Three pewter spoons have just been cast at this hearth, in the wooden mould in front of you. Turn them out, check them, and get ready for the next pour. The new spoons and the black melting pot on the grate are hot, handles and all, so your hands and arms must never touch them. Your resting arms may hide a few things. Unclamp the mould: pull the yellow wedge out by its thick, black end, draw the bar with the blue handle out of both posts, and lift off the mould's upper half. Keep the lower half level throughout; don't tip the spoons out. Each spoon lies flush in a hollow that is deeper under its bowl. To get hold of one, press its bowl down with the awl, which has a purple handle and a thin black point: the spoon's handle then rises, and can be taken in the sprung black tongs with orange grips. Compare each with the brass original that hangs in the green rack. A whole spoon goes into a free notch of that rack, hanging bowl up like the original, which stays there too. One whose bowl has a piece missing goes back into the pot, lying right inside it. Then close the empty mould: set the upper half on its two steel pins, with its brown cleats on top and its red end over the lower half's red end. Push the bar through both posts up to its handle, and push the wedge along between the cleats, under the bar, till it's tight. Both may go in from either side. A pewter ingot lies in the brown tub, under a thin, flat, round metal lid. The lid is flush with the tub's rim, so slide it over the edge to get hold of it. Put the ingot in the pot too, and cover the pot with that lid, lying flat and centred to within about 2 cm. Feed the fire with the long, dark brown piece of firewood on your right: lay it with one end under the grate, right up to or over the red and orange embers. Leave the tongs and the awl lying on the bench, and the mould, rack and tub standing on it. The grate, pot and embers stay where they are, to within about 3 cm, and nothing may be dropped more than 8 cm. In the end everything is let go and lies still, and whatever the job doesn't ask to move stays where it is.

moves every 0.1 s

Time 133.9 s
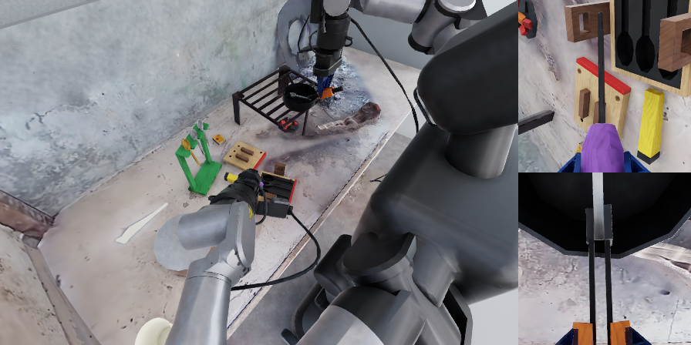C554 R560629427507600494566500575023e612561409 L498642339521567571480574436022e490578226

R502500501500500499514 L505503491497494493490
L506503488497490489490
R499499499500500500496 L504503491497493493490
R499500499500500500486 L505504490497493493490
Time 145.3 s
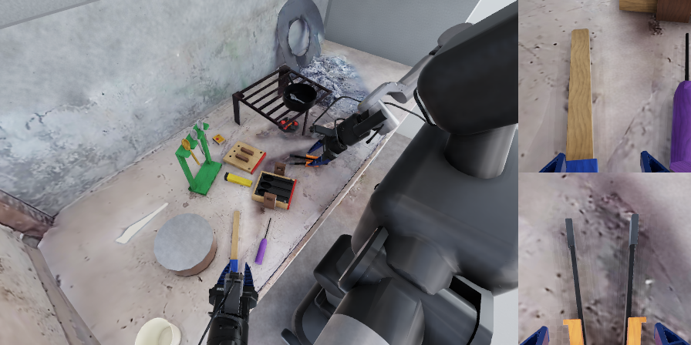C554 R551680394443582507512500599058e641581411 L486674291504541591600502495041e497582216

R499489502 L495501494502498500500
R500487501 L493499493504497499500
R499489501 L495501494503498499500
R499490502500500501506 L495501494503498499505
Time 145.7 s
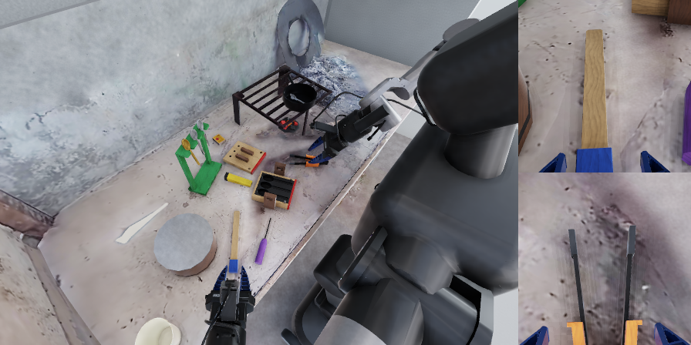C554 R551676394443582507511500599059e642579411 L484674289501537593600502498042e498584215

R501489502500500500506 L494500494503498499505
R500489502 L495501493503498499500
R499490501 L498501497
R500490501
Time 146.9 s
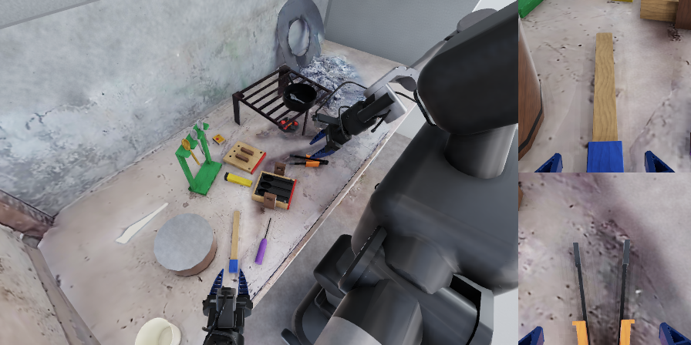C554 R551668394443582506511500599064e644573409 L482674287500533594600501500046e498587215

R500496501
R500496501
R500495501
R500495501
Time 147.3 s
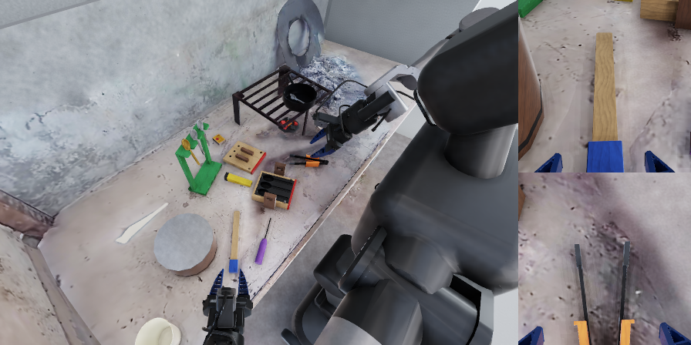C554 R551666394443582506511500599064e645572409 L482674287500533594600501500046e498587215

R500495502
R500495501
R500495501
R500495501
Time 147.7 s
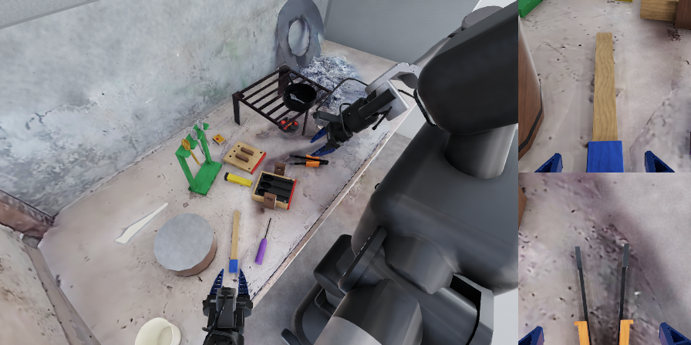C554 R551665394443582506511500599064e645571408 L482674287500533594600501500046e498587215

R500495501
R500496501
R500498501
hold
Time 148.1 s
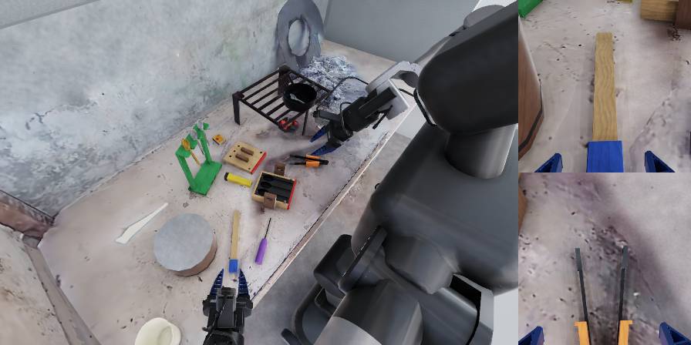C554 R551664394443582506511500599064e644571408 L482674287500533594600501500046e498587215

hold
R496499500500501500500e496501502
R483496496498503499500e482504507
R467492487495505498500e462506512
R455487479495506497500e445503512
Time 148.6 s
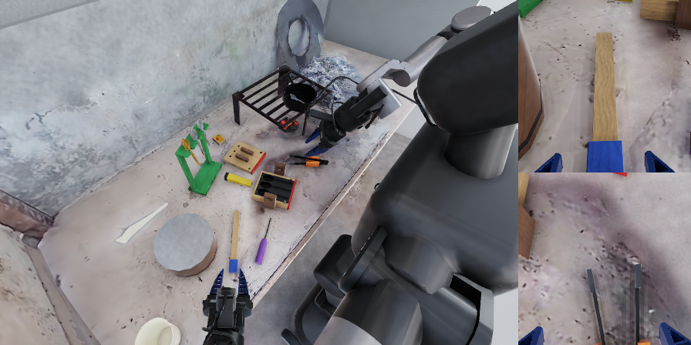C554 R543663391446584506519505598064e634572411 L482674287500533594600501500046e498587215

R451483471496506496500e431498508
R454479464498506494500e425491499
R463478462501505493500e426485490
R471477464504503493500e434481483
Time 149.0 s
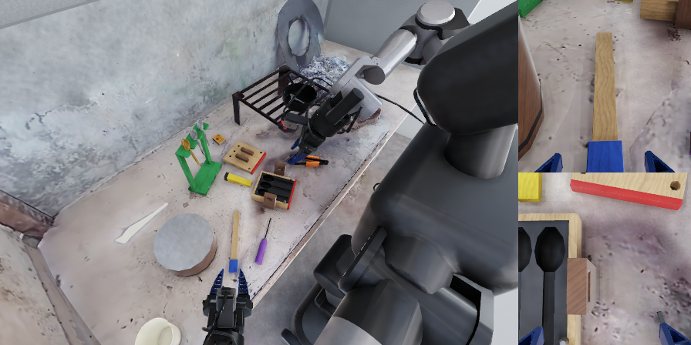C554 R529657379454589508528506596064e609570411 L482674287500533594600501500046e498587215

R482482471505503494500e449482481
R489488481504502497500e469488486
R496494492e489494494
R499498499
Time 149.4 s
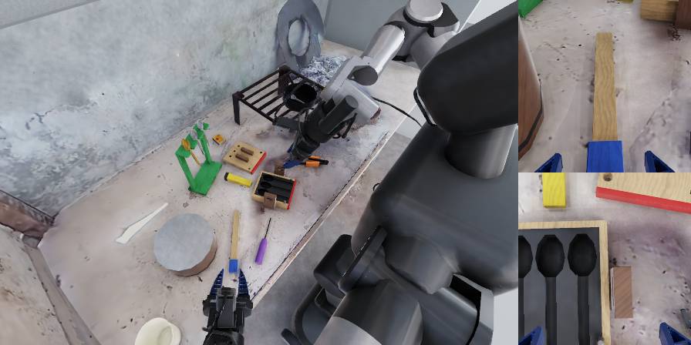C554 R524652370460591514531500595064e595565406 L482674287500533594600501500046e498587215

hold
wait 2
R496501502e500501500
R487504506499502501500e495504499
R476510511498504501500e490509498
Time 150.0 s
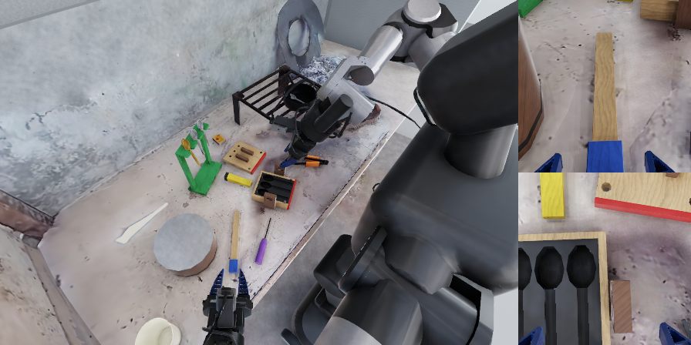C554 R522652372460590514533500595064e594565405 L482674287500533594600501500046e498587215

R466515518498505501500e484513496
R459520524499506502500e480516494
R458523530500508502500e479518493
R460525534501508502500e479520492
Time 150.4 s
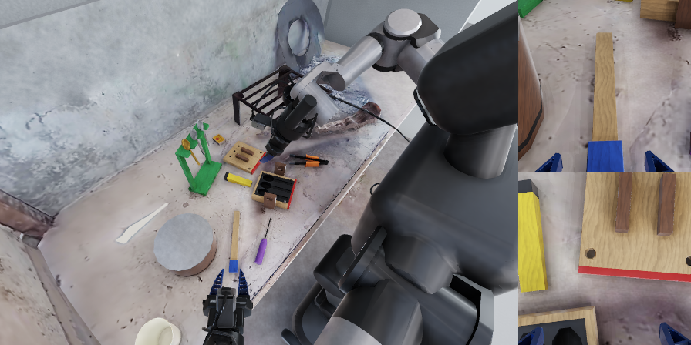C554 R504660383458589517541503591064e586572403 L482674287500533594600501500046e498587215

R462525536502507503500e480520491
R468524535503506502500e482519491
R475520532503505501500e485517491
R482515525502504501500e489513493
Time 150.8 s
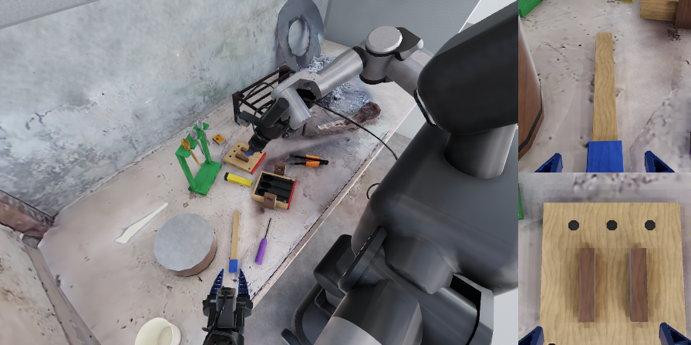C554 R491668396457587523548501588064e579579399 L482674287500533594600501500046e498587215

R490510516502503501500e494508496
R497505505e497504498
R499502500
hold
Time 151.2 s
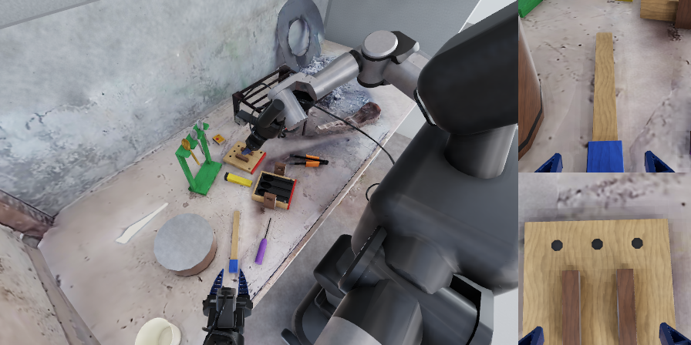C554 R490670399457587525550500587064e578581398 L482674287500533594600501500046e498587215

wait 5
R496504501 L500502504
R492508503 L500505509
R492511504 L500506512
R493512504 L500506512
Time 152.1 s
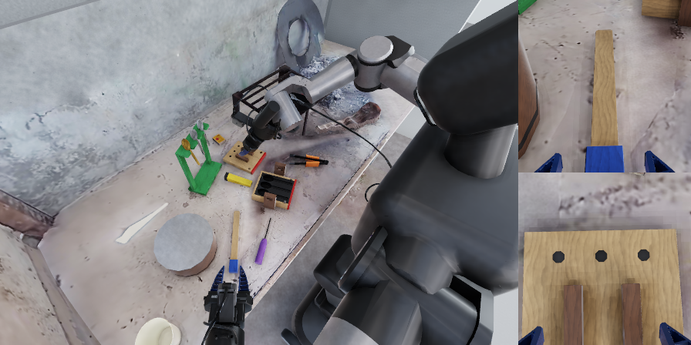C554 R487673400456586525550500587064e576584397 L482676290500534594600500500046e498589215

R496513503 L499507511
R497513502 L499507511
R498513502 L499508510
R499513502 L499509509
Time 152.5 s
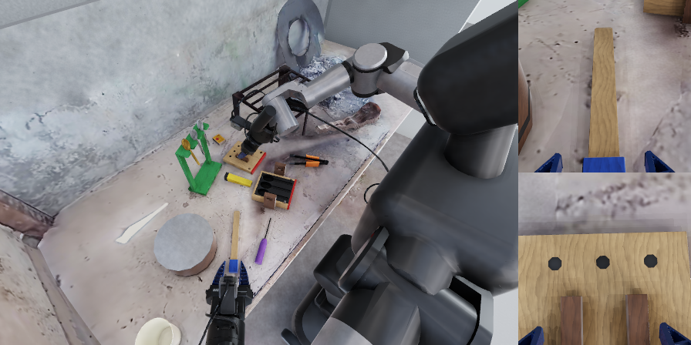C554 R485677401457587525550500587064e574587395 L482679293500534594600500500046e497593215

R500513501 L499509506
R501513501 L500509505
R501508501 L500510503
R501504501 L500511502
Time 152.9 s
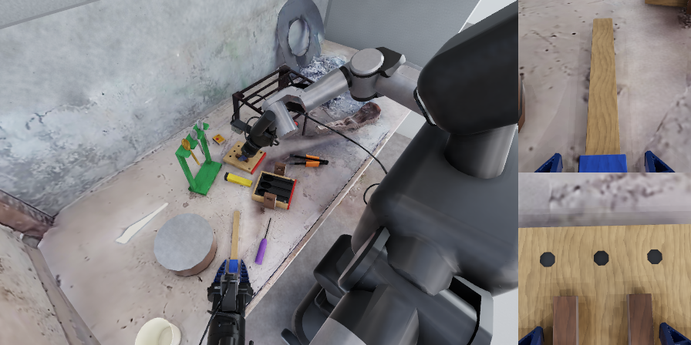C554 R485682401457587525550500587064e573590394 L482683295500533594600501500046e498597216

R500500500500500500460 L499507500
R500500500500500500460 L500502500
R500500500500500500460 L500499500500500500460
R500500500500500500460 L500499500500500500460
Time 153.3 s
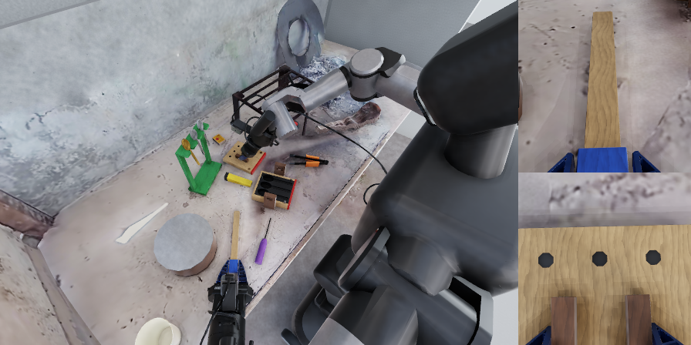C554 R485682401457587525550500587052e573590394 L482685296500533594600500500032e498599216

R500495500500500500460 L499499500500500500468
R500489500 L499500500500500500475
R500484501 L499494500500500500475
R499482502 L500488500500500500475
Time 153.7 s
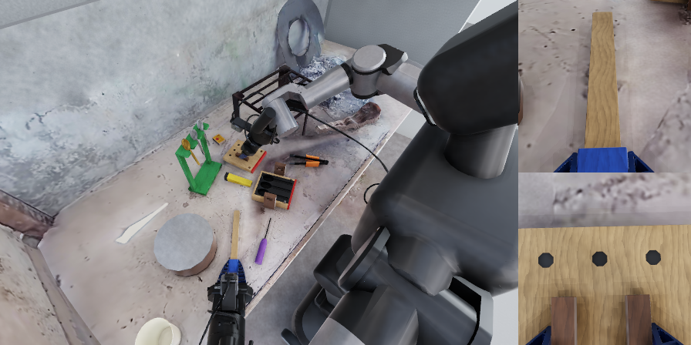C554 R486678401457587525550500587052e574587395 L482684296500533594600500500026e498598216

R499488502 L500490500
R499489502 L500491499
R499486502 L500488499
R498488501 L499491499
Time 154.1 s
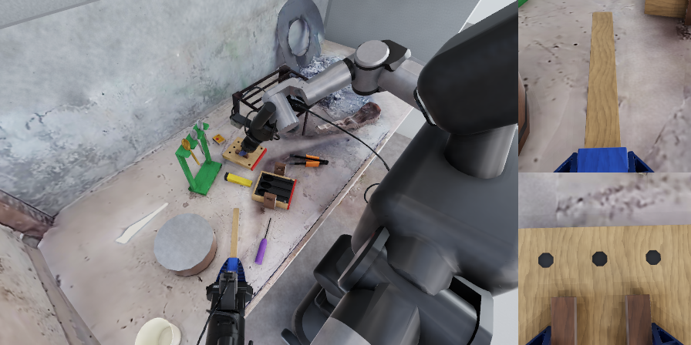C554 R485674401457587525550500587052e574585396 L482680296500534594600500500026e497593216

R498488501 L501491500
R500486501 L502487501
R499482502 L504486501500501501490
R499483502 L507487501500502501490
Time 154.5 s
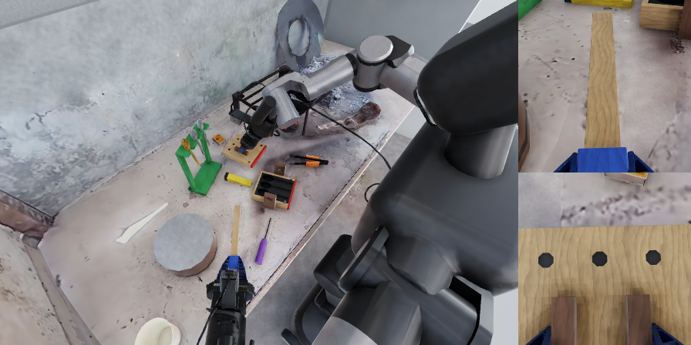C554 R486670401457587525550500587052e575582396 L483675296501533594600501499026e497589216

R499483502 L510489501500506500490
R499483501 L511491502500510500490
R499485501 L509493502501509500490
R499488501 L507495502501507500490
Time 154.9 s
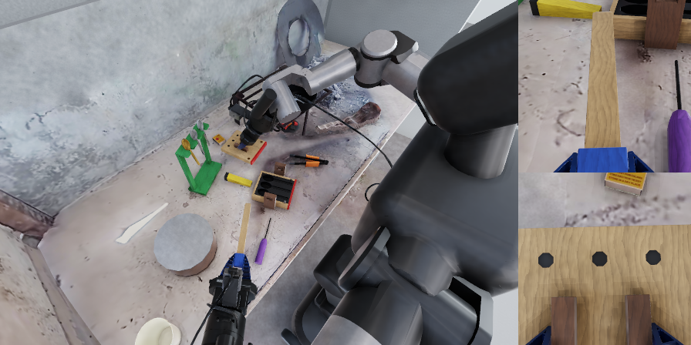C554 R485665401457587525550500587052e576579397 L488672296512533594599500488026e496586216

R499489502 L507497502501506500490
R499490502 L506497502501504501490
R499491502 L505497501501504500490
R500492501 L506497501500504500490
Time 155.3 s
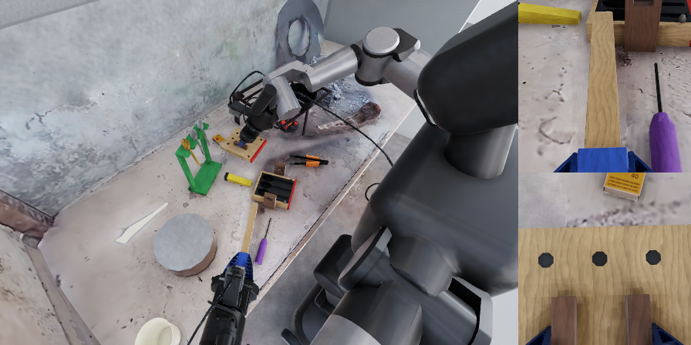C554 R485662401457587525550500587052e576578397 L490671297518533593598500481026e496587217

R500492501 L504498502500503501490
R499493501 L504498501500503500490
R499493501 L504498501501503500490
R499493501 L504498501
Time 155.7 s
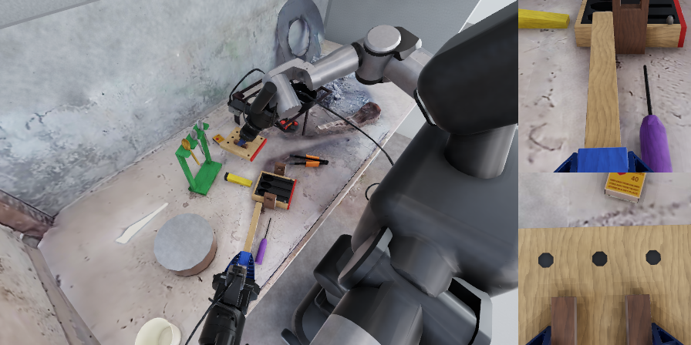C554 R485660401457587525550500587052e576577397 L492671297521532592597501477026e496587217

R500494502 L503499501500502500490
R500495502 L503499501500502500490
R500494502 L503499501501502500490
R499493501 L504499501501503500490
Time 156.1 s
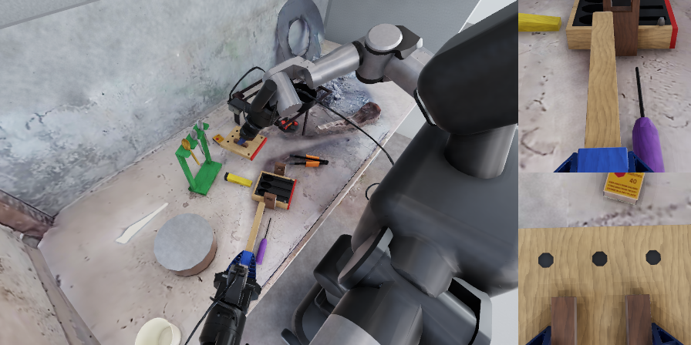C554 R485659401457587525550500587052e576576397 L494671298524532592597501474026e496587217

R499493501 L504498501
R499494501 L503498501500502500490
R500494501 L504498501500503500490
R500493501 L503498501500503500490
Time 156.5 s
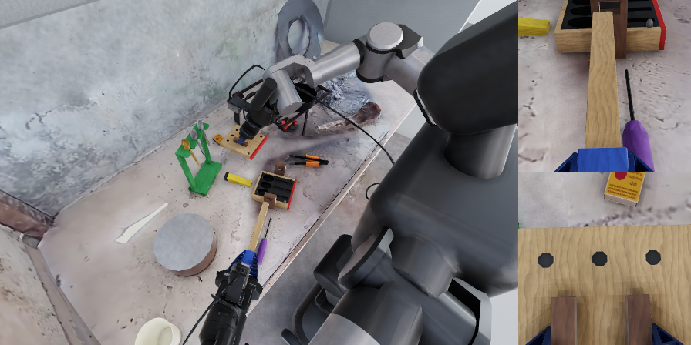C554 R485657401457587525550500587052e577576397 L495670298528532591596500471026e495587217

R500493502 L503498501501502500490
R499495502 L502498501
R499497501
R499497501
R499497501
R499498501
R500498501
R500498500
R500498500
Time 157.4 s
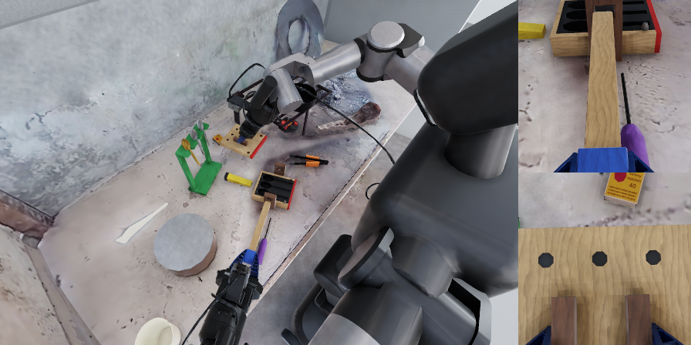C554 R485657401457587525550500587052e577575397 L496670298529531590595501470026e495587217

R499498501
R499498502
R499498502
R500498501
R500498501
R501498497e501498500
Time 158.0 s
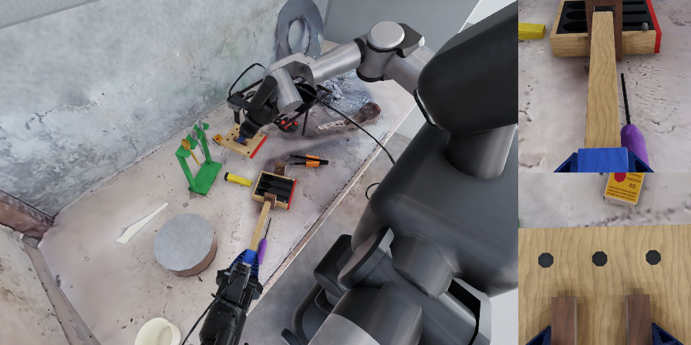C554 R485657401457587525550500587052e577575397 L496670298529531590595501470026e495587217

R504498489500499500490e501497501
R509499478501497500490e502494501
R514500468501496500490e503492501
R520500460502494499490e503490501
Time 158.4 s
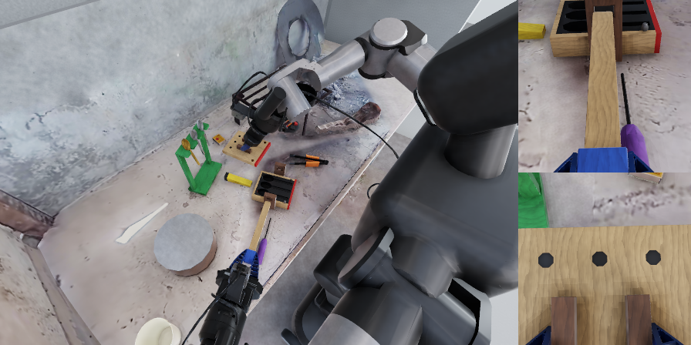C554 R490657390456587524547499588052e578573397 L496670298529531590595501470026e495587217

R525500457502493499490e504489501
R530500455501493500490e505489501
R534500457501493500490e506488502
R536500460501493500490e506489501
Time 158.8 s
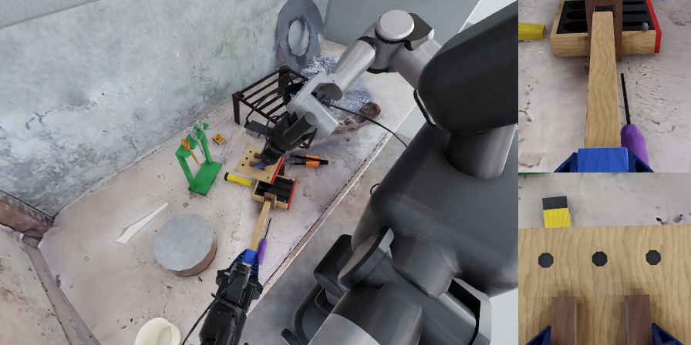C554 R501658374455587521540498592052e579569397 L496670298529531590595501470026e495587217

R534499466500493501490e506490501
R531499472500494501490e506491501
R525499480500496501490e504493501
R515499488e503495500
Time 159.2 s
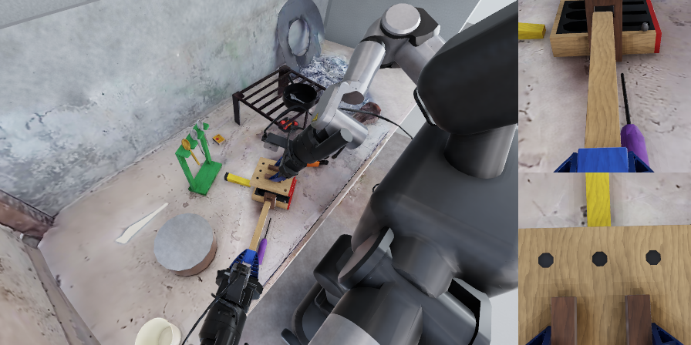C554 R514658361453587516532500595052e580566398 L496670298529531590595501470026e495587217

R506498497e502497500
R500498502
R499498502
R499498502
R499498502
R499498502
R499498502
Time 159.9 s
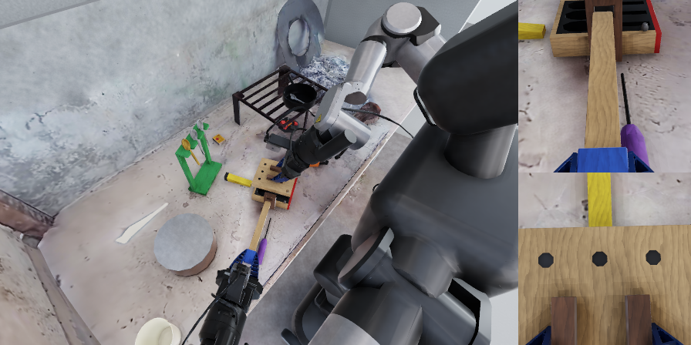C554 R515658360453586517532499595052e581566398 L496670298529531590595501470026e495587217

hold
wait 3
R500504500
R500507500500499500490
R501513499
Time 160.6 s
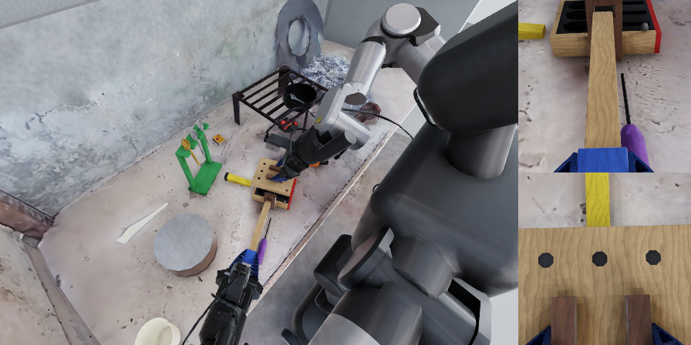C554 R514658361452586517532499595052e581566398 L496670298529531590595501470026e495587217

R501515498
R502516498
R502516499
R501516499
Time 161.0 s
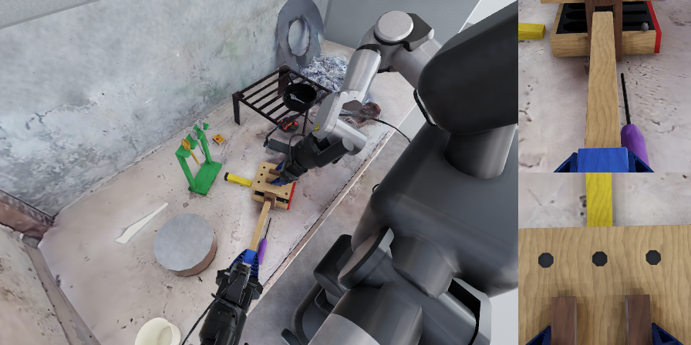C554 R514664361452586517531499595052e579570398 L496670298529531590595501470026e495587217

R501516499
R502516498
R502516498
R501513499
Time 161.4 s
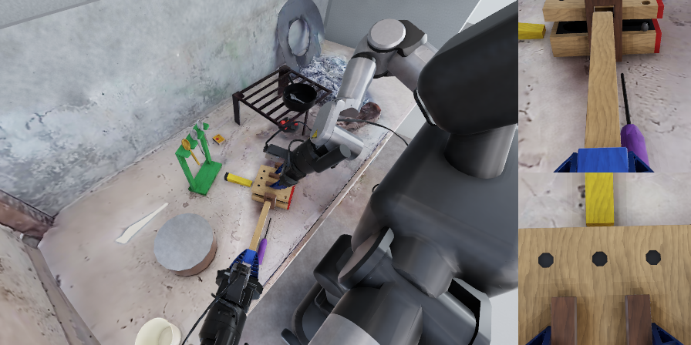C554 R514670361452586517531499595052e578574398 L496670298529531590595501470026e495587217

R501510499
R501509499
R501509498e501512502
R501509499e501513503
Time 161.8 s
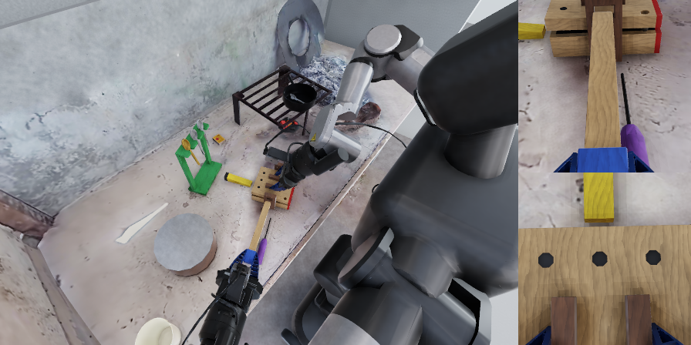C554 R514673361452586517531499595052e578577398 L496670298529531590595501470026e495587217

R501509498
R501506499499500500515
R501503499500500500515
R501501500500500500513
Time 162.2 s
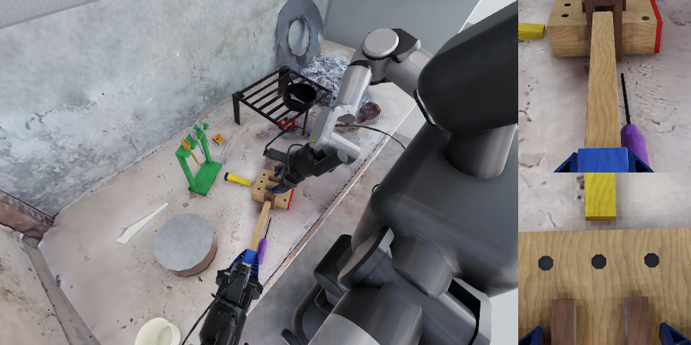C554 R514674361451586517531499595065e578579398 L496670298529531590595501470026e495587217

R502502499
R501496499
R501491499
R499487500
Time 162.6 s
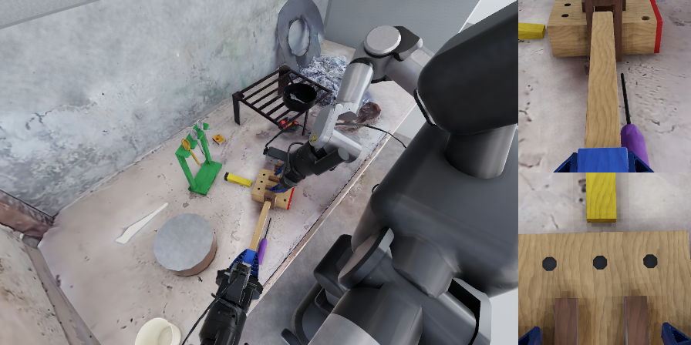C554 R514671361451586516531499595066e578577398 L496670298529531590595501470026e495587217

R498487501
R494488502
R491490502
R488494504499501500495
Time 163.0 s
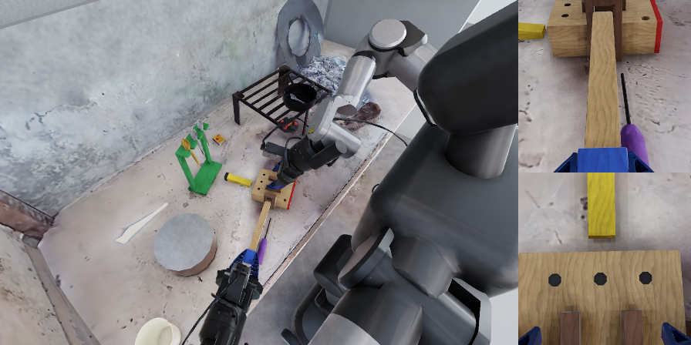C554 R511667361452586516531499595065e578574398 L496670298529531590595501470026e495587217

R487496505499501500495
R487498505500501500495
R486499503
R487500502
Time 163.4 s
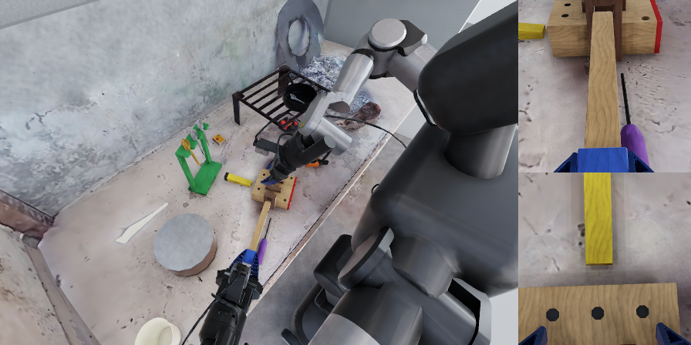C554 R506666364451586517531499595060e577574397 L496670298529531590595501470026e495587217

R487499503
R487499503500500501495
R486499502500500501495
R487500502499500500495
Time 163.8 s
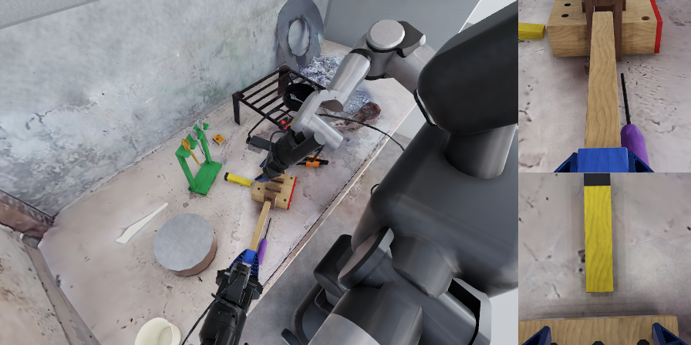C554 R500665366451585517531499595055e576574396 L496670298529531590595501470026e495587217

R487500503
R487500504
R487500502
R492500500
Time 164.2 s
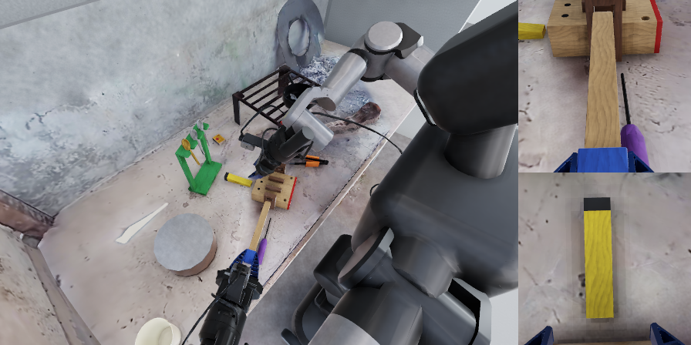C554 R495664367451585517531500595053e575574395 L496670298529531590595501470026e495587217

R493500500
R492500501
R491500501
R492500501500500501493
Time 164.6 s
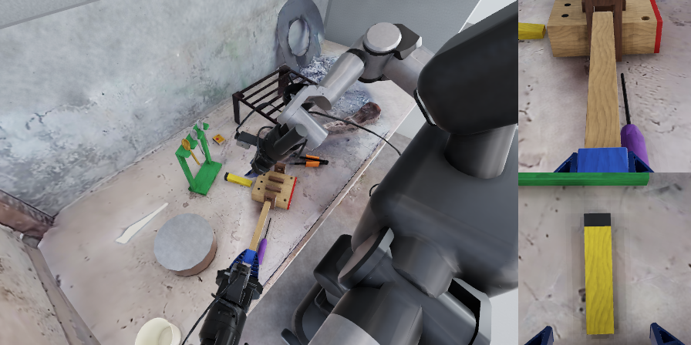C554 R492664369450585517531500595052e574574394 L496670298529531590595501470026e495587217

R493501500500500501493
R494501500
R495501500
R495501500
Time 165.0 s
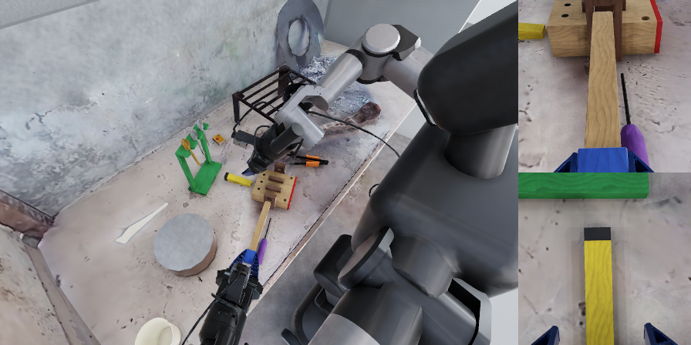C554 R490663369450585517531499595047e573575393 L496670298529531590595501470026e495587217

R495501500
R495501499
R496501499
R497501499
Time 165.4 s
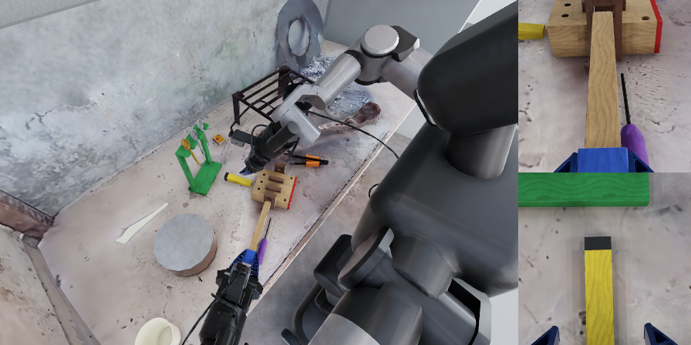C554 R487663370450585517532499595047e572575392 L496670298529531590595501470026e495587217

R497501499
R497501498
R497501498
R497501499
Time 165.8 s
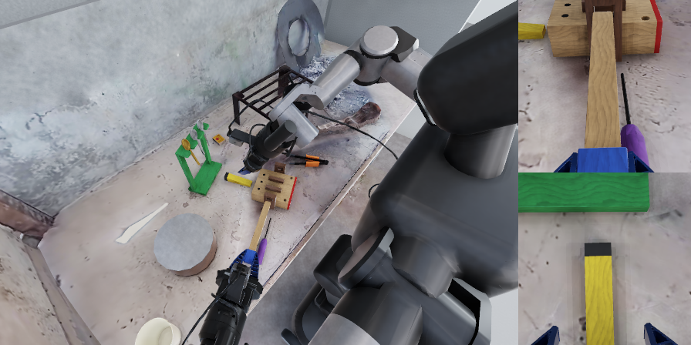C554 R486663370450585517532499595047e572575392 L496670298529531590595501470026e495587217

R497501499
R497501499
R497501499
R497501499
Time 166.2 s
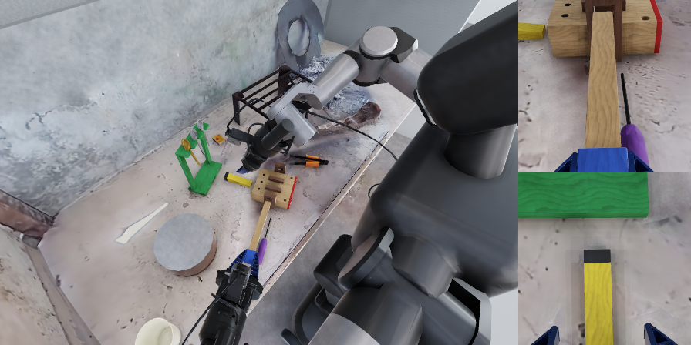C554 R485663371450585517532499595047e571576392 L496670298529531590595501470026e495587217

R497502498
R497502498
R498502498
R500502498
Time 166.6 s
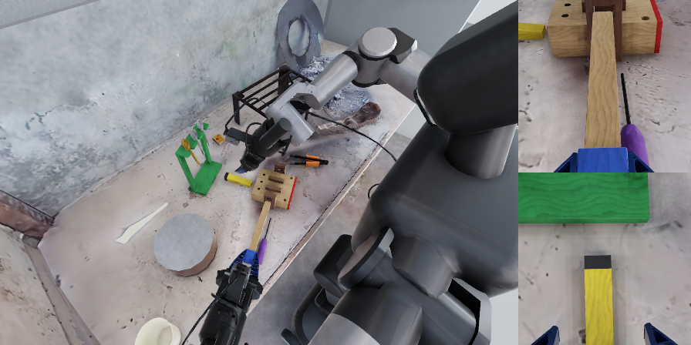C554 R484662371450585517532499595047e571576391 L496670298529531590595501470026e495587217

R501502498
R501502498
R501502497
R501502498
R501502498
R501502498
R501502498
R501502498
R501502498
R500501499
R500501499
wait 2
R496505500500500502495 L501501502
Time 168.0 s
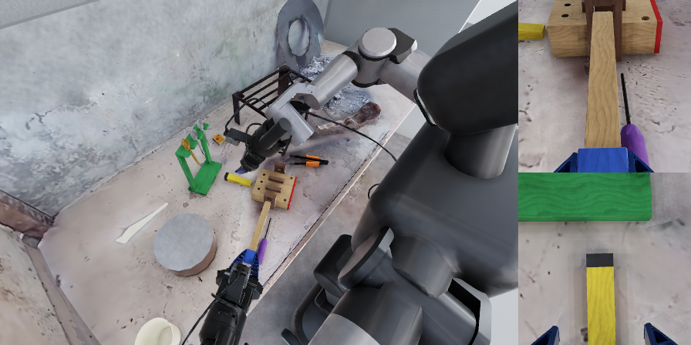C554 R484663371450585517531500595047e570576391 L496670298529531590595501470026e495587217

R493509502501500503495 L502501505
R493512503501500503500 L502501507
R492512503501500503500 L502500508
R493512503501500503500 L502500508
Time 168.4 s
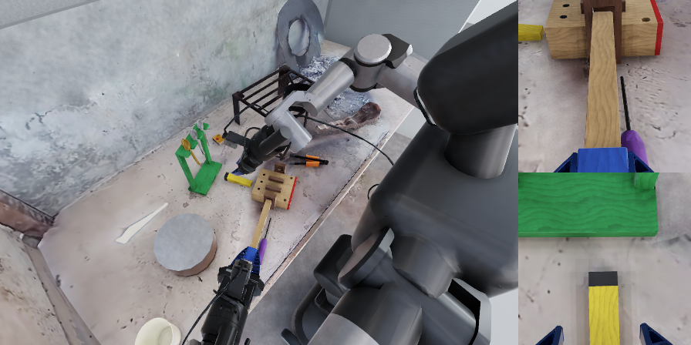C554 R480667372445581518531500595042e569580390 L497670300529532590595501469026e495588218

R492512503501500503500 L502499509
R492512504501501503500 L502499509
R492512504501501503500 L502500508
R493513503501500503500 L502500508
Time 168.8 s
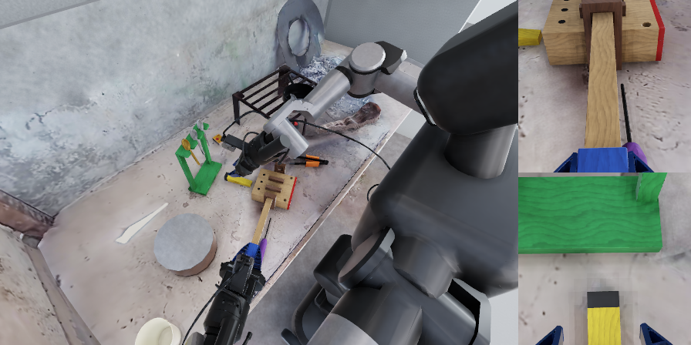C554 R476671373441578519532501595042e568584389 L498670303529532590595501469026e495588218

R493512503501500503500 L502499509
R493512503501500502500 L503499512
R492512503501500503500 L504500515
R495508502 L503499510
